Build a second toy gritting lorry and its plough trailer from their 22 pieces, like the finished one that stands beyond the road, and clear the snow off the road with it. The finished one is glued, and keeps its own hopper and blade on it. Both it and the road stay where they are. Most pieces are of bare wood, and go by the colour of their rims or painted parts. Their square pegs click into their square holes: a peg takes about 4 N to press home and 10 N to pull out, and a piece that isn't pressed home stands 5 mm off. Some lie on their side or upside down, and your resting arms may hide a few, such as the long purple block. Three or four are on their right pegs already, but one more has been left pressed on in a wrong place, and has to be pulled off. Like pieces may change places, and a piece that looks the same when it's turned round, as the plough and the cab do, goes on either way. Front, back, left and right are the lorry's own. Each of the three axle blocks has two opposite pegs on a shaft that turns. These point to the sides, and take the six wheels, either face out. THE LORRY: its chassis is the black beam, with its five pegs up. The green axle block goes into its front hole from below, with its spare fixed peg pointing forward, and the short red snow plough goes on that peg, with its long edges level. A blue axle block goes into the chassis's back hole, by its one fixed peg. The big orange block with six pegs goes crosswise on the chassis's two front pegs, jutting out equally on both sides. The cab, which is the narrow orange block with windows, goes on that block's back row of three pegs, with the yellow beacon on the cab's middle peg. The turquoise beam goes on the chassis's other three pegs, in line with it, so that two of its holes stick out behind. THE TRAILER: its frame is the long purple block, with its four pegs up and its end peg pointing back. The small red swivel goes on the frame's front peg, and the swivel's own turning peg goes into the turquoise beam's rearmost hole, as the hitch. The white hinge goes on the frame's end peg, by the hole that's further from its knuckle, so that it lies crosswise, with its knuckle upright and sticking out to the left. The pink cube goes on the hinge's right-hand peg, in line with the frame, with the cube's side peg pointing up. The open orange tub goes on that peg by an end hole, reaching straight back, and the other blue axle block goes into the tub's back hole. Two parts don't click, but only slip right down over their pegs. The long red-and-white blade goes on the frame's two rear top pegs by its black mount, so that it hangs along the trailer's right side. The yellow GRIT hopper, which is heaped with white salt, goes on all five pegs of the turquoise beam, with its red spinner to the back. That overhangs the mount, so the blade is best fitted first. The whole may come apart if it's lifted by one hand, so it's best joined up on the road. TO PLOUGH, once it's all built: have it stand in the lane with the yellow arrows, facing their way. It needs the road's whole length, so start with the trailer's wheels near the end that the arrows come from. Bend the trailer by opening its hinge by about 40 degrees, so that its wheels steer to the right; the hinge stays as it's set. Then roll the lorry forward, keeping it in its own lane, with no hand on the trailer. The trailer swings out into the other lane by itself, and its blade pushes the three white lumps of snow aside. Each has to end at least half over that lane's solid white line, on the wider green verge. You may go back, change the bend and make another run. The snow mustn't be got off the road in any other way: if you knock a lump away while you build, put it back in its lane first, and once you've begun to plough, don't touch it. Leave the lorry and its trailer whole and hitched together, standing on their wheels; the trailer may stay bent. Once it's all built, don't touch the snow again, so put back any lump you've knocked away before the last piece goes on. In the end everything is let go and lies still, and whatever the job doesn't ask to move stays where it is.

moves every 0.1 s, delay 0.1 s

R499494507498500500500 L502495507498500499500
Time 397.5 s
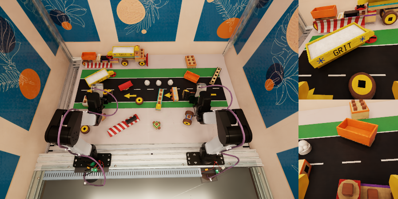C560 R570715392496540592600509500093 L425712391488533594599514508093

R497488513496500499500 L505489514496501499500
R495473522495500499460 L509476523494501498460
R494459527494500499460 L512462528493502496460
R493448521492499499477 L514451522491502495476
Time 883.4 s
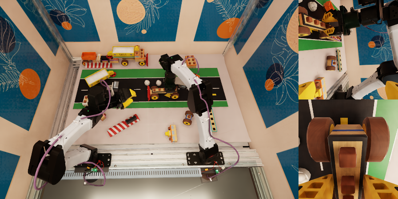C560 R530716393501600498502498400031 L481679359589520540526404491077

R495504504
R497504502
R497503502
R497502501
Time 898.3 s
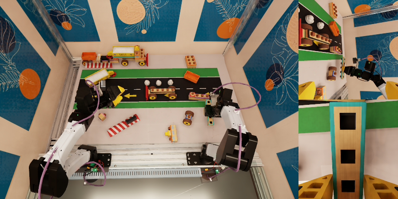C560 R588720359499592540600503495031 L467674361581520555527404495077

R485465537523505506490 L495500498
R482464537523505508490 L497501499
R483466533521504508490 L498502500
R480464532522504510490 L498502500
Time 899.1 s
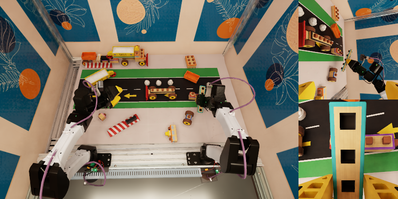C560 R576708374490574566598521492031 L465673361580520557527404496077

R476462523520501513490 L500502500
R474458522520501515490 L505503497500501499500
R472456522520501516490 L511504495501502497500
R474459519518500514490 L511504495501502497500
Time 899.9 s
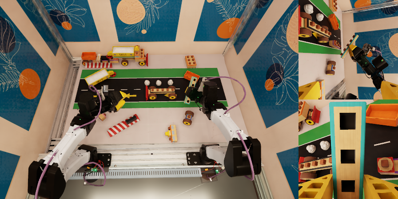C560 R557696382471554579588548499031 L473679355585517550521402496066

R467453511517497520490 L520486484510503486500
R472458509515497518490 L517487485509502487500
R469459507514496519490 L515486488508502487500
R467459506513496521490 L515481490508501487500
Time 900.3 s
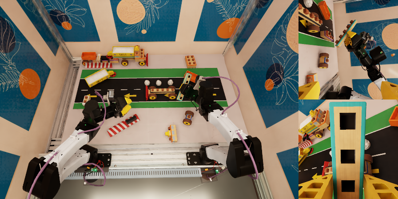C560 R548690384461542582579561506031 L479679349589507545512401492066

R472464505511496518490 L512483493507500489500
R469465503510495519490 L513487500505499492500
R467467502509494521490 L513490508503497494500
R472472501508494517490 L511493509502497496500
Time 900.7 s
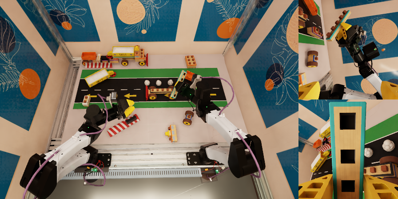C560 R537684383451531581567574513031 L484677346591499542505401488066

R470471499507493519490 L510491510503497496500
R467469497506493522490 L509486510505496496500
R473472498506494518490 L508486509504497496500
R471472495505492519490 L506484508505497496500
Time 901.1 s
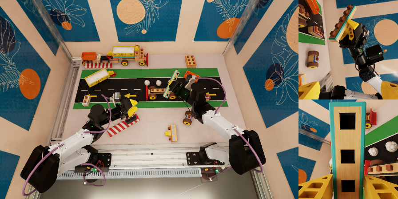C560 R527682381440523577552584516031 L486679347590501543505401490066

R469471493504492521490 L504482509505497496500
R460471487503489523490 L504482508505498496500
R458473484501487525490 L504482507505498496500
R463472484500488524490 L504482506505498496500
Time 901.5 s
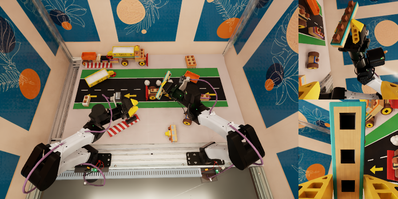C560 R515679377430514570535592517031 L487679348590500544505401490066

R469472485500489522490 L504483506505498496500
R477472487502491519490 L504483506505498496500
R482474489502493517490 L503483506504498496500
R485478491502494514490 L503483505504498496500
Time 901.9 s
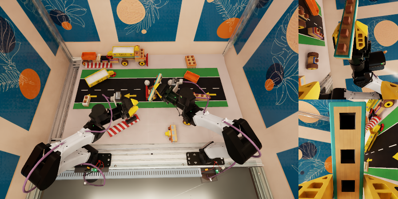C560 R506677373422506562518598513031 L487679348590500544505401489066

R487479491503495512490 L503484505504498496500
R489481493503495511490 L503484505504498496500
R493482495504497509490 L503484505504499496500
R494483496504497508490 L503484505504499496500
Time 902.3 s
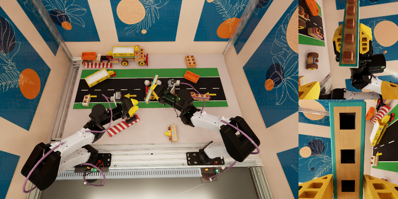C560 R502676370418501558509599511031 L487679348590499544505401489066

R494483495504497507490 L503484505504499497500
R493484495504497507490 L503484505504499497500
R495485496504497507490 L503484505504499497500
R496486497505498506490 L503485505504499497500
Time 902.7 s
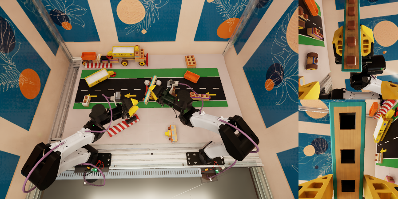C560 R500675368417499556505599509031 L487678348590499544504401489066

R497486498505499506490 L503485505504499497500
R498485498505499505490 L503485505504499497500
R499485499505499505490 L503485505504499497500
R500485500506500504490 L503485505504499497500
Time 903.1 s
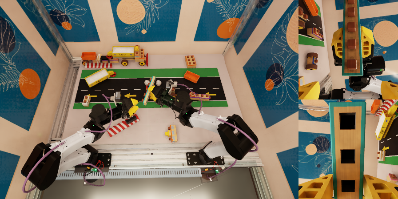C560 R500675368416498555503600508031 L487678348590499544504401489066

R500485500506500504490 L502487504504499497500
R500486500506500504490 L502491503503499498500
R500486500506500503490 L501496501
R500487501506500503490 L501497501
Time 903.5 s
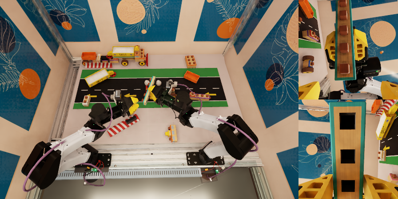C560 R500675368416498555503600508031 L487675349590496544502401486066

R500487501506500503490 L500498501
R500487501506500503490 L500498501
R500487501506500503490
R500487501506500503490 L500498501
R500487501506500503490
R500488501505500503490
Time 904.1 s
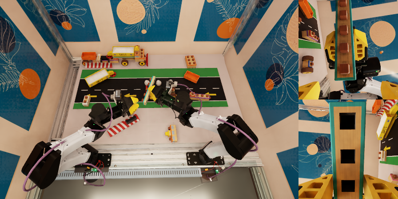C560 R499674368416496554502600510031 L487675349589496544502401486066

R500490500504500502490
R500493501503500501490
R500494501
R500495501
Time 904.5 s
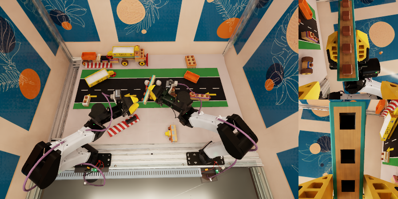C560 R499673367416494554501599511031 L487675349589495545502401485066

R500495501
R500495501
R500495501
R500495501
R500495501
R500495501
R500495501
R500495501
R500495501
R500495501
R500495501
R500495501
R500495501 L507501503498500500500
R500495501 L514502506
R500495501 L512502506
R500495501 L510501507
R500495501 L508498507
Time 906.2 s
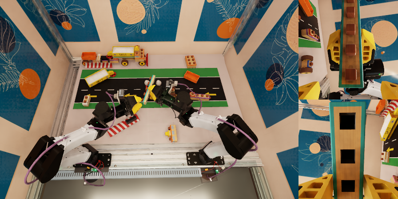C560 R499673367416494554501599512031 L492676351590497544503401488066

R500496501 L508496506
R500497501 L507497506
L506497505
L507498505
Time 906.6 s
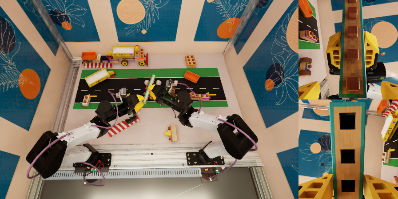C560 R499672368416493554501599513031 L495675352590497544502401487066

L505499504
L504499504
L504499504
L504499503
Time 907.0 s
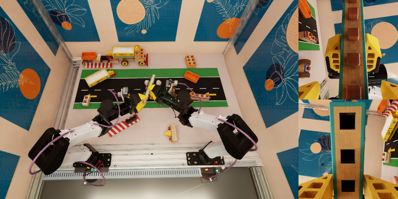C560 R499672368416493554501599513031 L497675353589496545502401488066

L502499502
hold
hold
L500500501500500500460
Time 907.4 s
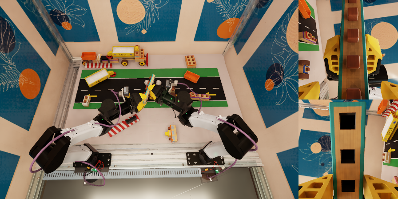C560 R499672368416493554500599513031 L497675354589496545502401487066

L500500501500500500460
L500500500500500500460
L499503500499500501469
L499503500499500501470
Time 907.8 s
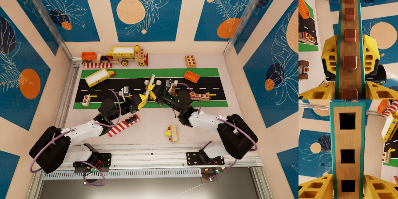C560 R499672368416493554501599513031 L497674354589495545501401487031

L499503500499500501470
L499503500
L499503500
L499503500
L499503500
L499503500
L500503500
L500503500
L500503499
L500502499
L500503499
L500503500
L500503500
L500502500
L500502499
L500503499
L500502500
L500503500
L500503499
L500503499
L500503500
L500503500
L500502500
L500503499
L500503499
L500503499
R500500500500500500535 L500502500
R500500500500500500535 L500503500
R500500500500500500529 L500502499
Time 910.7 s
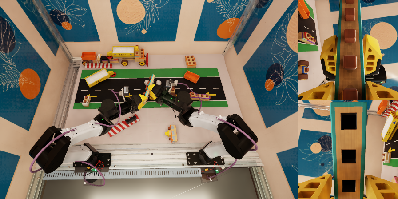C560 R499671368416492554500599514064 L497675354589496545502401488031

hold
R500503500
R500503500
R500503500 L500498499
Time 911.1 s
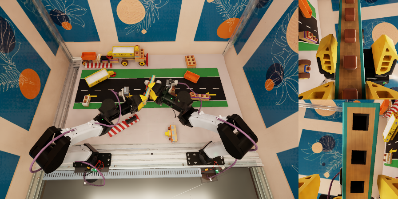C560 R499671368416492554500599514065 L497675354589497545503401488031

R500503500 L500498500
R500503500 L500498500
R505504497 L500498500
R510504494 L500498499
R515505490 L500498499
R520506486 L500498499
R524510483 L500498499
R525513482497500498500 L500498500
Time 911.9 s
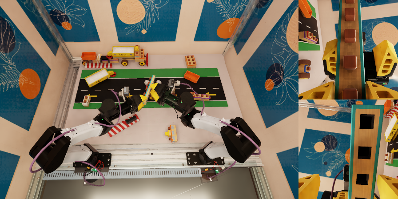C560 R504669365416489554498599516065 L497675354589497545503401488031

R526512482497501497500 L499498500
R524512482497501496500 L500498500
R527506480500504492500 L506498506504500504490
R529503477502507488500 L511499513507501508490
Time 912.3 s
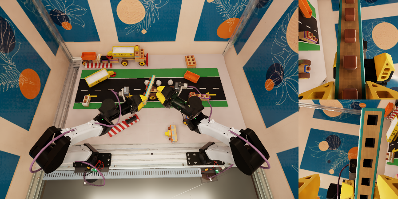C560 R511666360417487555497598519065 L497675354589497545503401488031

R522509483501507488500 L510499514507500508490
R524517485500509485500 L514505519509501513490
R526528487498512482500 L518511522510502518490
R530528485498513482500 L522512529513503522490
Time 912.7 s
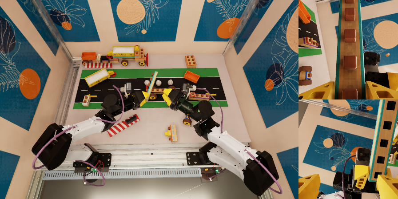C560 R518659351419487557504596528065 L502673360589501545511403479031

R531526485500513483500 L522514530514504524490
R523534493497512484500 L521518528515506526490
R518539499495511484500 L520521526514507526490
R513537503494509487500 L519524524514509526490
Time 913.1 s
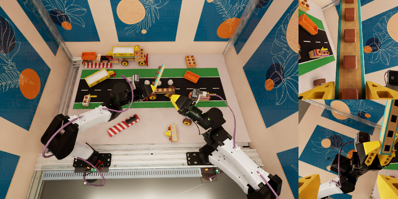C560 R526656344423487562512593535065 L510673370589512544530412464031

R509534505494507489500 L517525523514510526490
R507529505495506491500 L516526522514511526490
R506526505496506492500 L515526521514512526490
R506523505496506494500 L514527519513514525490
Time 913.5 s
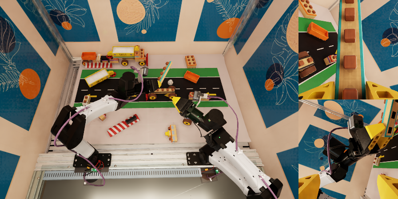C560 R527659344423492564518593532065 L516675378588525541545427449031

R505522505497505494500 L513529518513515524490
R505521505497505495500 L511531516512516524490
R505521505497504495500 L510532514511517523490
R504521505497504495500 L509531512511519522490
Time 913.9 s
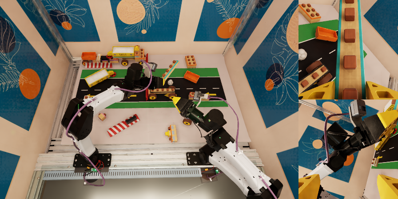C560 R528660344424493565518593532065 L521679386585538536552447433031

R504521504497504495500 L508531511511519522490
R504521504497504495500 L506533509510520521490
R504520504497504495500 L505534507509521521490
R504521505497504495500 L503535505508523520490
